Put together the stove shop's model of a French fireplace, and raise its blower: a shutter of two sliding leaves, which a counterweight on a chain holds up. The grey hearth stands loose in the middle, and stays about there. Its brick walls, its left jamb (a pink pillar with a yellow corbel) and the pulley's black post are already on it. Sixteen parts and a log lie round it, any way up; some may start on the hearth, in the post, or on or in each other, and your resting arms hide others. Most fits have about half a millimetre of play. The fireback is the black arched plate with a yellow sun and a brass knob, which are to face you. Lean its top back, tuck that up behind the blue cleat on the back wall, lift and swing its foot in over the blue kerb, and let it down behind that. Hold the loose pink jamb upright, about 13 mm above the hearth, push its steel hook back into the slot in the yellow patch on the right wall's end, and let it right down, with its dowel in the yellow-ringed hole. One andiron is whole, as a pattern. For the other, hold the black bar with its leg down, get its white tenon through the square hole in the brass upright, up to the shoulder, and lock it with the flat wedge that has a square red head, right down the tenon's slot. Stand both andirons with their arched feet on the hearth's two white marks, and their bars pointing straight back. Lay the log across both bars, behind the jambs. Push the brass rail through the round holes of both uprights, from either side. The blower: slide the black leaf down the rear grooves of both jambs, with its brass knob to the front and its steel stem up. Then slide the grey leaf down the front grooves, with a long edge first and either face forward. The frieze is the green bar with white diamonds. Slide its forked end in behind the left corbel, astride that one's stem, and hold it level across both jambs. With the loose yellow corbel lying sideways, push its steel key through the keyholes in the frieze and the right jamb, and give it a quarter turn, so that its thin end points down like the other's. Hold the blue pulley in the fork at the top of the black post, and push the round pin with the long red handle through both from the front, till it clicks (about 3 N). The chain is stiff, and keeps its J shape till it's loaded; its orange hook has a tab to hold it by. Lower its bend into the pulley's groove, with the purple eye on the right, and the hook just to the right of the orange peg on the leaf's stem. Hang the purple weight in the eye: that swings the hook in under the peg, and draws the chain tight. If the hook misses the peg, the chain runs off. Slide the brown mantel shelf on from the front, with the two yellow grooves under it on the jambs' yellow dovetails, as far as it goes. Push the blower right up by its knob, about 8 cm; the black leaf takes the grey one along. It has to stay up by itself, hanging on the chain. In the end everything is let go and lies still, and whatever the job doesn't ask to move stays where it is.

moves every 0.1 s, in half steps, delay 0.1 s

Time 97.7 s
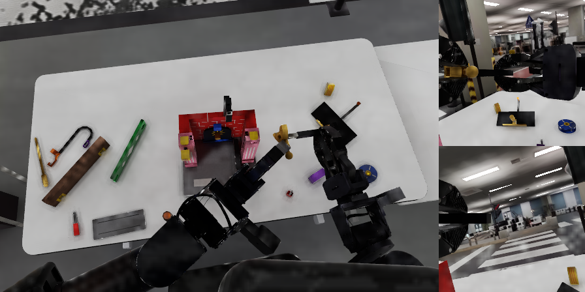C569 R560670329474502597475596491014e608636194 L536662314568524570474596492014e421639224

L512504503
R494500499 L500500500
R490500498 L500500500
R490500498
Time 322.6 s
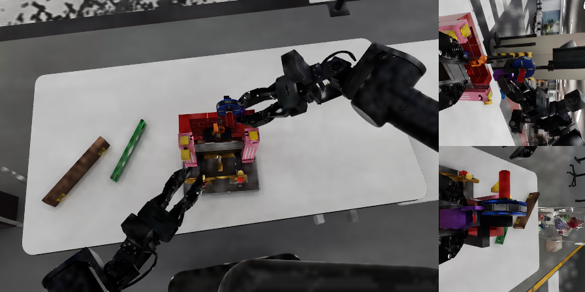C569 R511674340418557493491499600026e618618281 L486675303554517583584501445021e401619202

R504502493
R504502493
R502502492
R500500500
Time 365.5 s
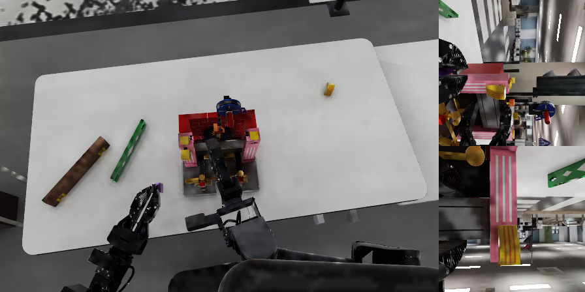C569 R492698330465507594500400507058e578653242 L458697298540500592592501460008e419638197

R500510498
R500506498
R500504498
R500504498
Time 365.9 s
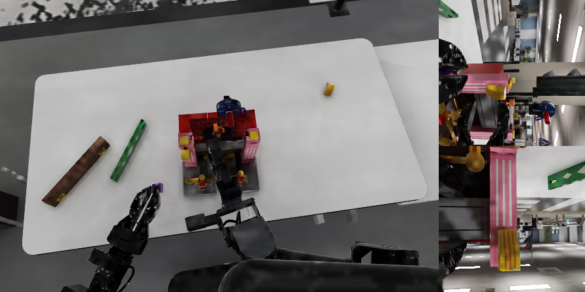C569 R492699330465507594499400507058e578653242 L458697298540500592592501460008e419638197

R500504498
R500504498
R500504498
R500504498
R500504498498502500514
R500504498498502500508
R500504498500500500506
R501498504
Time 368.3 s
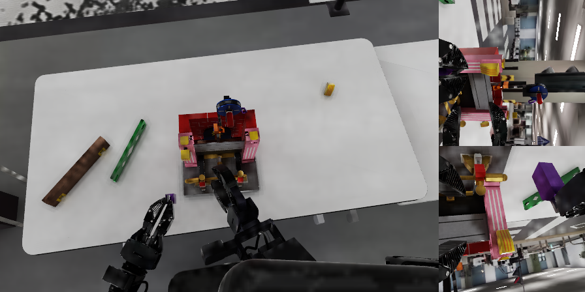C569 R495698308451530582507408538059e600650237 L468692290540500592592501460008e417635191

R484486472470484515495
R483488475470484513494
R481488477472484514500
R480490481472486516494
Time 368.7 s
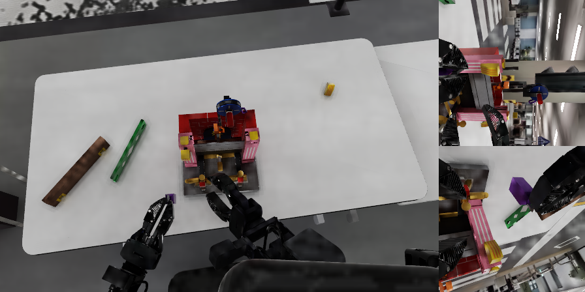C569 R492697301439543566509420560052e608647239 L468693290540500592592501460008e417635191

R482492481470486513495
R481492483472486514493
R481494485472486514495
R480498487472484514500
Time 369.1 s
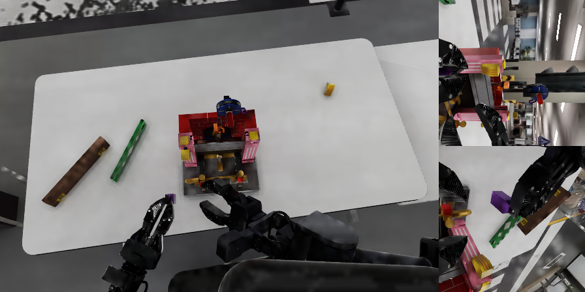C569 R488697295427550548508437577045e612644242 L468693290540500592592501460008e417635191

R480498491472484514500
R476502496472486512500
R471502499472486512500
R468502505474488512500
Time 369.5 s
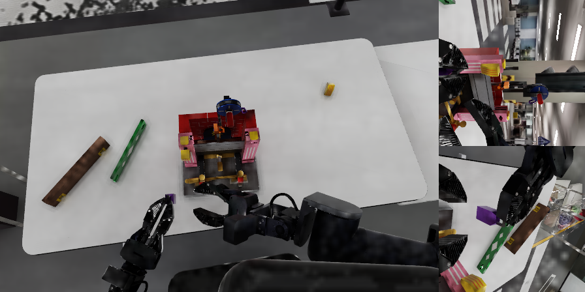C569 R483698291418551527503457590044e613643246 L468693290540500592592501460008e417635191

R471500509479490509500
R476502507482492508500
R484498506490496506500
R486500505493496504500
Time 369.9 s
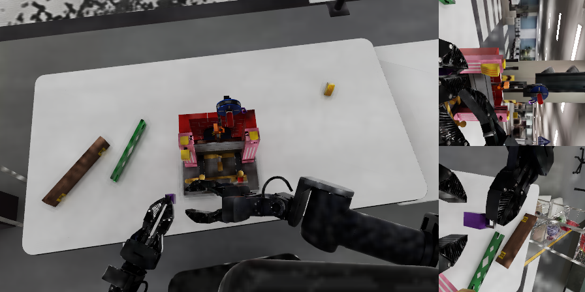C569 R478699291414549513499472596044e609644250 L468693290540500592592501460008e417635191

R484498500491494504500
R483498504490494506500
R483498504490494506500
R483502502489496503500
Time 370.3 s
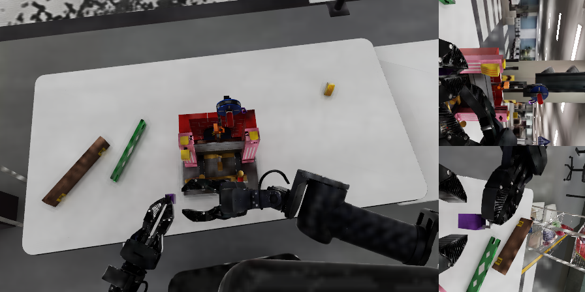C569 R476700291412547506495479598044e607645252 L468693290540500592592501460008e417635191

R485498503493496504500
R491496502
R497498503
R496496499
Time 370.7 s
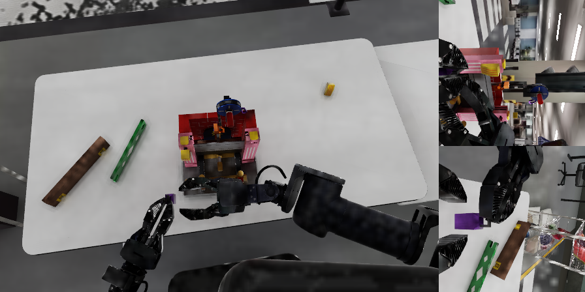C569 R474700292411545502494483598044e604645253 L468693290540500592592501460008e417635191

R496496499
R496496499
R496496499
hold
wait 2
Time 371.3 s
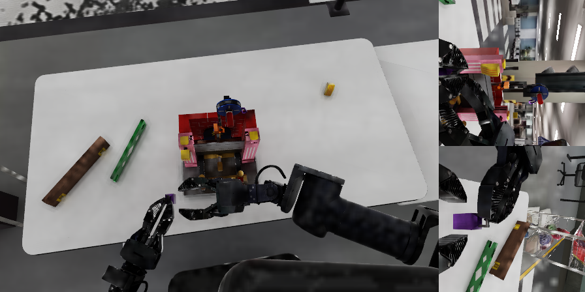C569 R474700292411545502494483598044e604646253 L468693290540500592592501460008e417635191

hold
R485508503500502498500
R474514506
R472516504
R481516502
R485514501
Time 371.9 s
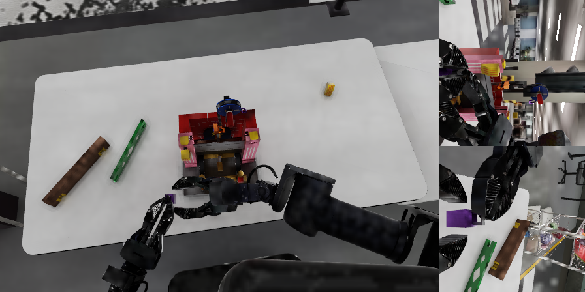C569 R469701293411545503494483598044e600647254 L468693290540500592592501460008e417635191

R490510500
R492510500
R488508499
R488510499
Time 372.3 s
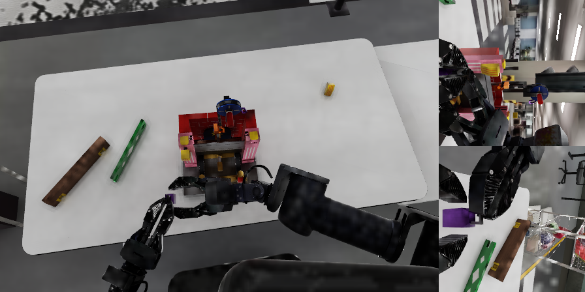C569 R467703293411545503494483598044e597648254 L468693290540500592592501460008e417635191

R488510499
R492508498
R497504497500502498460
R500502498500502498460
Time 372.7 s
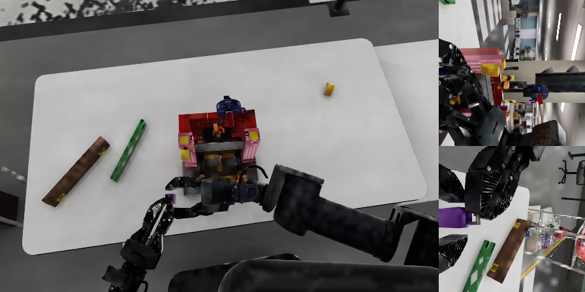C569 R465704293411545503495483598038e595648255 L468693290540500592592501460008e417635191

R501502496500500500467
R500504498500500500475
R500504498500500500475
R500502498500500500475
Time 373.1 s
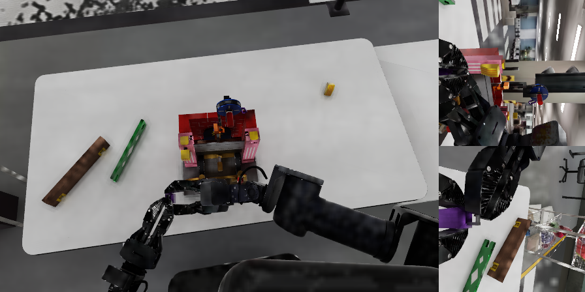C569 R465704293411545504495483598026e595648255 L467693290539500592592501461007e417635191

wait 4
L500500498500500500514
L500500498500500500508
L500500500500500500506
R500496502
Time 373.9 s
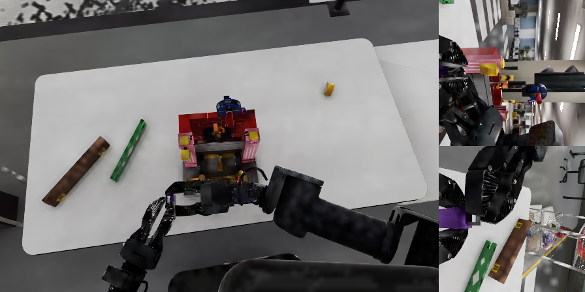C569 R465705293411546503495483598026e595648254 L468692290540499592592501460014e417635191

R500496502
R500496502
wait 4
R526484502
R552470504
R560468506
R570458519499502498490 L485506504
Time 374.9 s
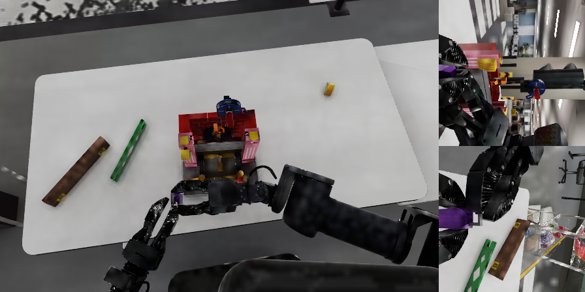C569 R471701293411545503495482598026e601646254 L469692290541499591591501459016e417635191

R577446523497500497490 L489504502
R576436533497500497490
R574436536497502495490
R573438540498502493490
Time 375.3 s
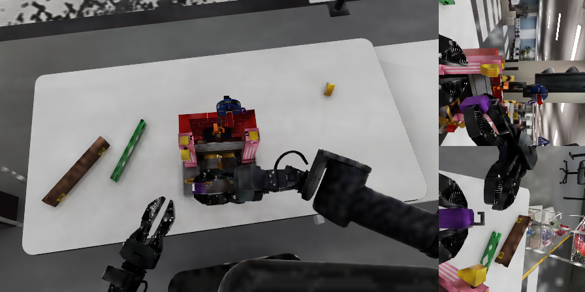C569 R486690298412548503495485599026e615639255 L467692290539500592592501461016e417635191

R574440543498500493490
R565450546500500492490
R555458546500502490490
R546464538498500489490
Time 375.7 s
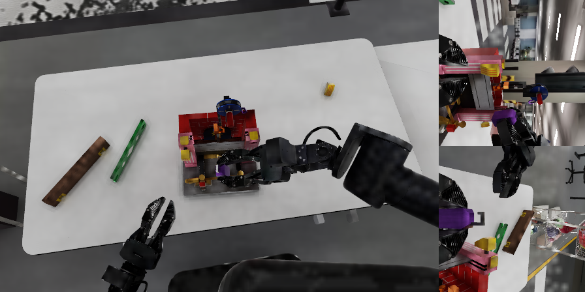C569 R500680306415553502494488599026e624631258 L468692290540500592592501460016e417635191

R547466542499500487490
R550468547499500485490
R546470548499500487490
R546472550497502485490e502482525
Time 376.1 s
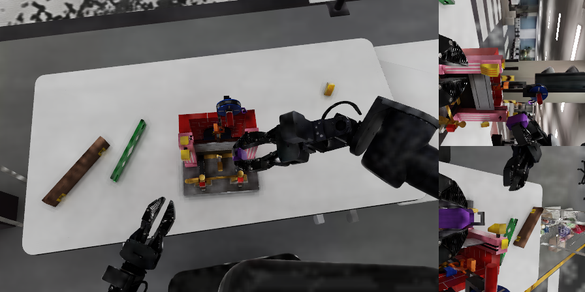C569 R510673314420561500493490599026e628625263 L468692290540500592592501460016e417635191

R549476553496502483490
R542474555497502485490
R541480559497504485490
R542484564496504485490
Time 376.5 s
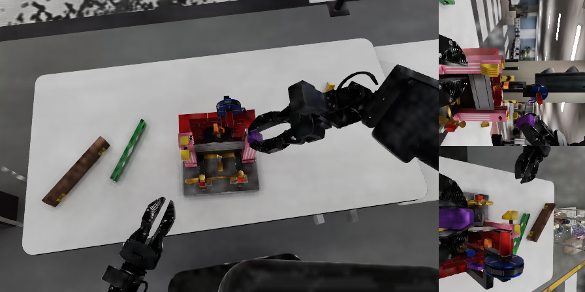C569 R519669323428569498492494600026e627620269 L468692290540500592592501460016e417635191

R539486561496502485490
R527488566497502485490
R518494570498502483490
R514496569497502485490
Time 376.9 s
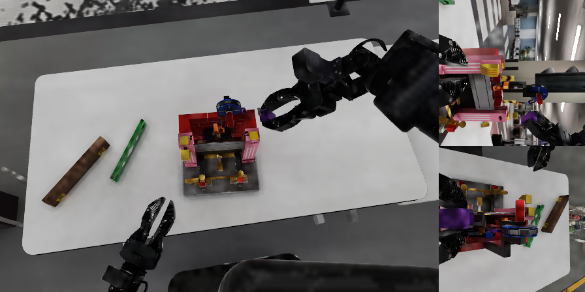C569 R526666336436577497493498600026e624616277 L468692290540500592592501460016e417635191

R498506561499500487490
R483516555499500485490
R483512529498500491490
R479512503
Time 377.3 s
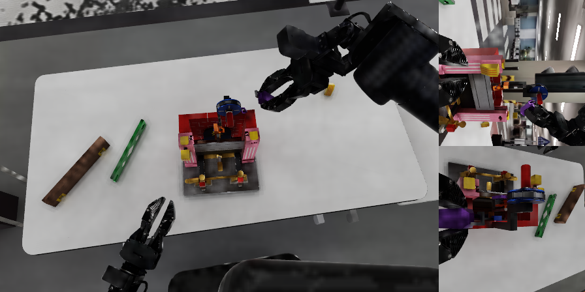C569 R525667347443582497492499600026e615615285 L468692290540500592592501460016e417635191

R476518490
R469520482
R484514488
R489512493
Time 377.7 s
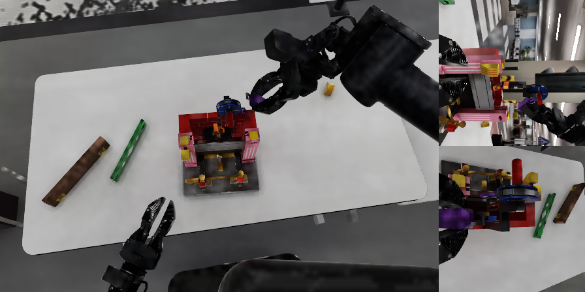C569 R521670346444583497493499600026e612616287 L468692290540500592592501460016e417635191

R487512493
R484512490
R488512491
R489510493
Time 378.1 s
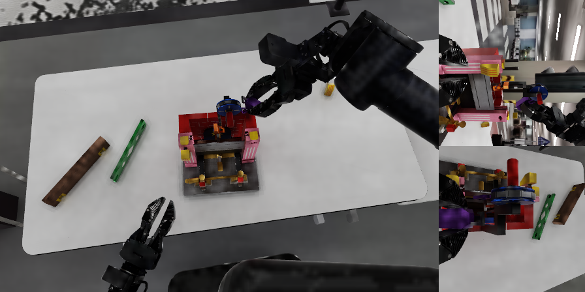C569 R518671345444583497493499600026e610617287 L468692290540500592592501460016e417635191

R487512493
R487512493
R493508494
R499504498
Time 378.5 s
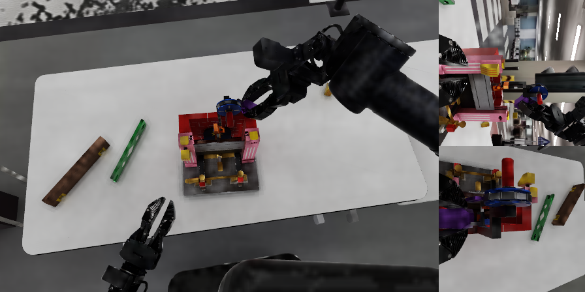C569 R516673344444583497493499600026e609618287 L468692290540500592592501460016e417635191

hold
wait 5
L488500472
L476500445
L480506456
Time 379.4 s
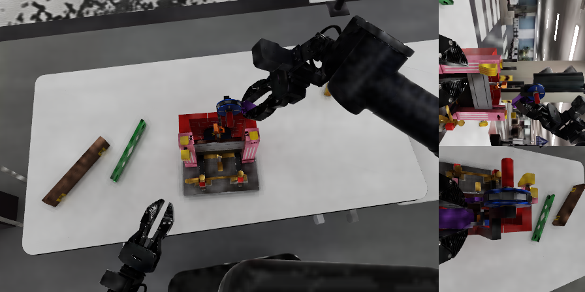C569 R516673343444583496493500600026e609618287 L466692287540499592592501460016e417634190

L508486492506500516500
L532464514514498528500
L536452529515496532500
L541454537515494532500
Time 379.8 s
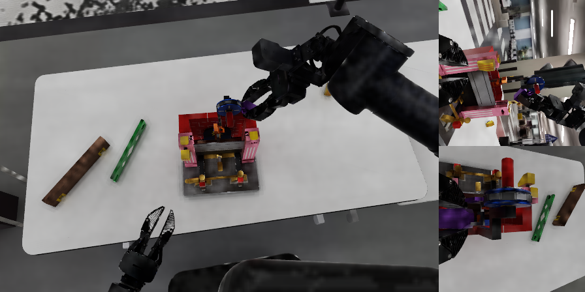C569 R516673343444583496493500600026e609618287 L469689284539500592591516461016e414631187

L537454542515494530500
L535458541513492530500
L529462542512490534500
L531462542510490533500
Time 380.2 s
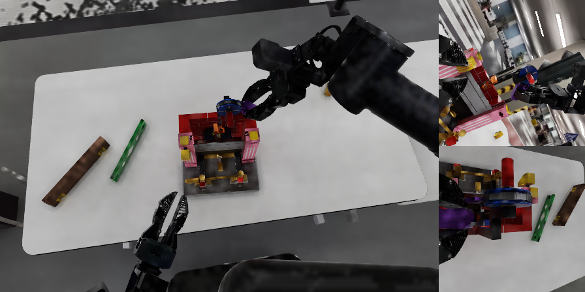C569 R516673343444583496493500600026e609618287 L477681292534500594585542469016e413629186

L527464543511490531500
L527464543511488531500e525520492
L524466545509488531500e531526493
L522468544509488531500
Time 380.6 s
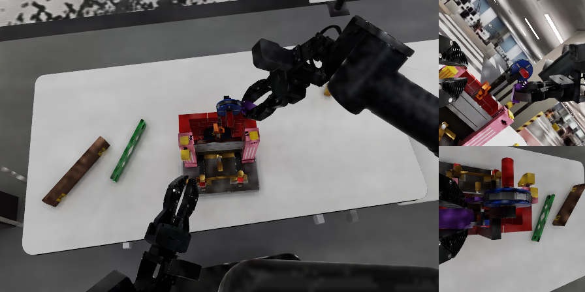C569 R516673343444583496493500600026e609618287 L482675301527501596573564479016e416631186

L520470544509488533500
L524470545507488531500
L522470544507488531500
L522472544507488531500
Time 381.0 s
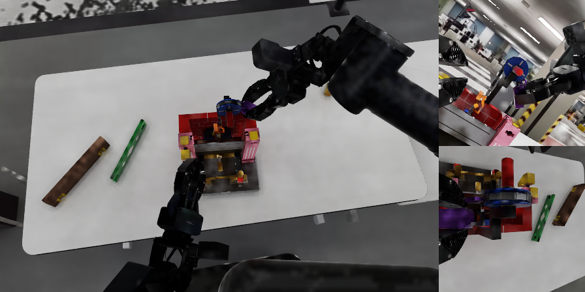C569 R516673343444583496493500600026e609618287 L486670310518501598556582489016e423638187

L520476546507486532500
L520478546507486532500
L515482547505488532500
L512484546503488532500
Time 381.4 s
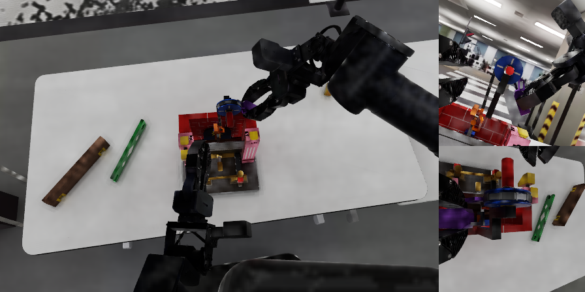C569 R516673343444583496493500600026e609618287 L490665319508500600535594498016e432645193

L506490528502492519500
L507496524501492515500
L501498529499490520500
L503494530499492520500
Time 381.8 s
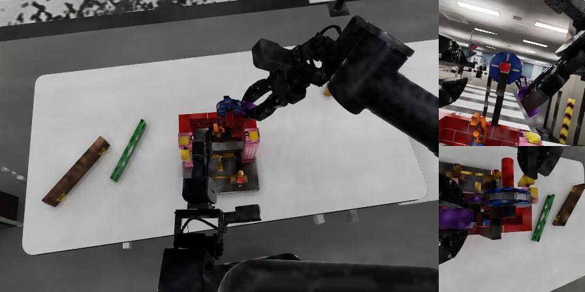C569 R516673343444583496493500600026e609618287 L490663325500499600519598500016e438649199

L502498517499496512500
L503500515500496508500
L500498516500494510500
L500498518500494510500
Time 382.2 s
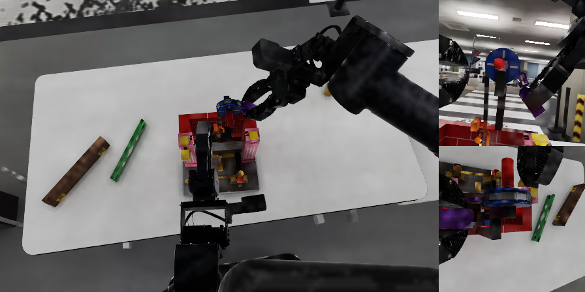C569 R516673343444583496493500600026e609618287 L491663329496500600510600501016e442651204

L500498516500496510500
L498500516498496510500
L498498516498496510500
L502498511501496506500
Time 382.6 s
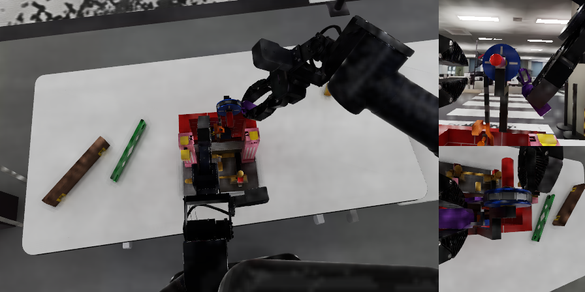C569 R516673343444583496493500600026e609618287 L490662332493500600502600500016e444652208

L501500504
hold
hold
hold
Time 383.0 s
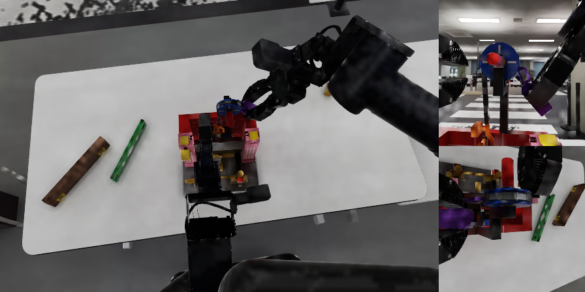C569 R516673343444583496493500600026e609619287 L491662333492500600501600500016e446652209

R500500498500500508490
R501500496501500515490
R505502495500500518490
R503502495500500518490
R505502495498500518490
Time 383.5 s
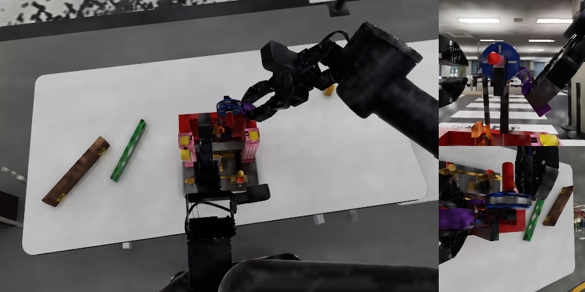C569 R515673343436577497492498600026e612621283 L490662333492500600500600500016e446652209

R505502495498500518490
R506500499500500510490
R506502499
hold
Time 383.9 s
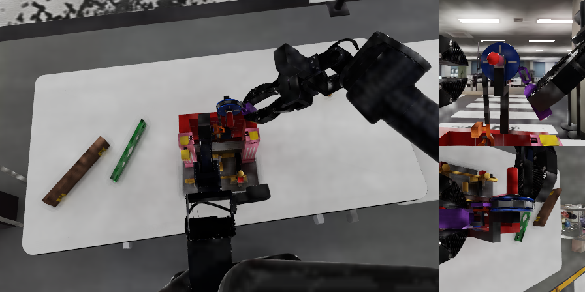C569 R516673342429571496492498600026e614623280 L490662333492500600500600500016e446652209

hold
hold
R501498496500500508490
R500498492499498514490
R503502495498500508490
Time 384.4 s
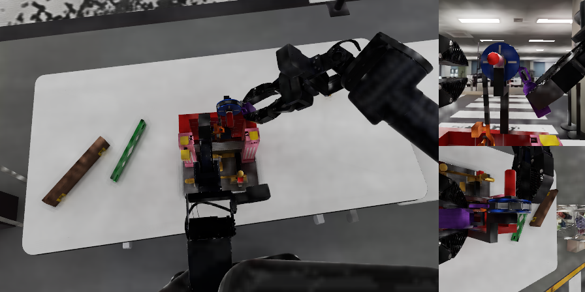C569 R515673342427568496492497600026e615623279 L490662333492500600500600500016e446652209

R504502499
hold
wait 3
R499498498
R499498496
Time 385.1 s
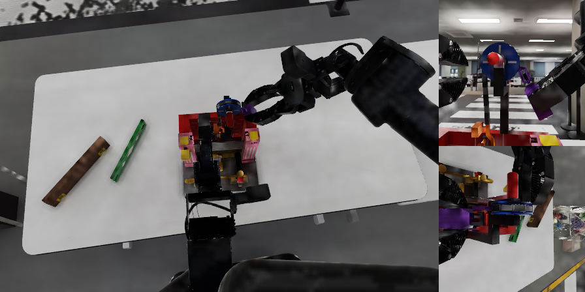C569 R516673341425566495492498600026e616624278 L490662333492500600500600500016e446652209

R499500494
R502500492
R500500492
R499500494
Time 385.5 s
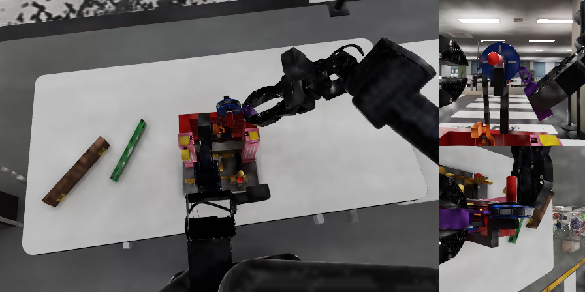C569 R516673340425566495492498600026e617624277 L490662333492500600501600500016e446652209

R499500494
R502500492
R502500492
R502502492
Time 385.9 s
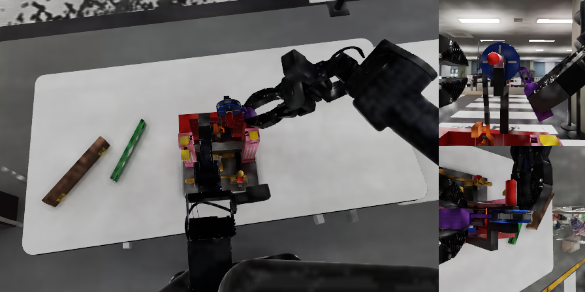C569 R516673339425566495492498600026e617624276 L490662333492500600501600500016e446652209

R501500496
hold
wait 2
R500504500 L501502496
R502506500 L500506492
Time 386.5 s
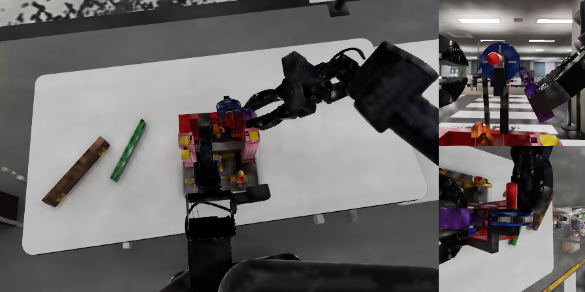C569 R516673338425566495492498600026e618624276 L490662333492500600500600501016e446652209

R502508499498500501490 L500508490
R500508498497500503490 L501512488
R498508500499500506490 L501512486
R496506499499498506490 L501512486
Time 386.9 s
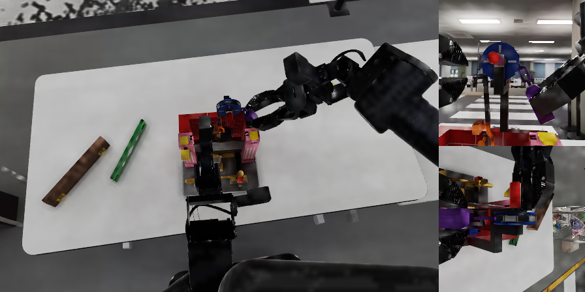C569 R517674338424565495492499600026e618624275 L491663331492499600501600501016e446652208

R495506497498498510490 L499512487
R492504498497498512490 L499512487
R494506499497500512490 L499512487
R492504498497500512490 L499512487
